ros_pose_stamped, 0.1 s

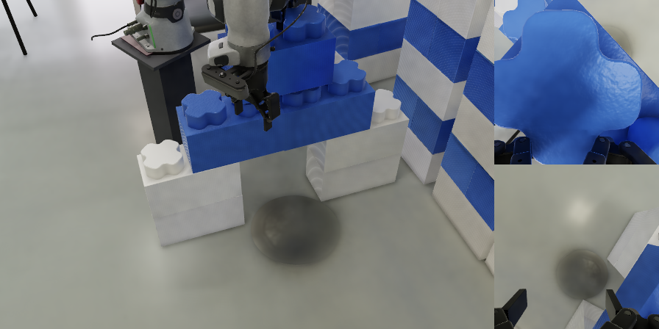R 546 -468 634, 0 0 -100, -100 -5 0, 88. L 336 -134 684, 0 2 -100, 32 -95 -2, 55. Camera 1220 -1088 1367, -54 48 -69, 69 72 -5
right_pose: {position: {x: 0.5464, y: -0.4683, z: 0.6338}, orientation: {x: 0.723, y: -0.691, z: 0.000, w: 0.001}}
right_gripper: {position: 0.0880}
left_pose: {position: {x: 0.3363, y: -0.1339, z: 0.6839}, orientation: {x: -0.987, y: -0.160, z: 0.001, w: 0.008}}
left_gripper: {position: 0.0546}

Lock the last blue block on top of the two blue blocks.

right_pose: {position: {x: 0.5464, y: -0.4682, z: 0.6339}, orientation: {x: 0.723, y: -0.691, z: 0.000, w: 0.001}}
right_gripper: {position: 0.0879}
left_pose: {position: {x: 0.3424, y: -0.1444, z: 0.6844}, orientation: {x: -0.986, y: -0.165, z: -0.003, w: 0.001}}
left_gripper: {position: 0.0153}
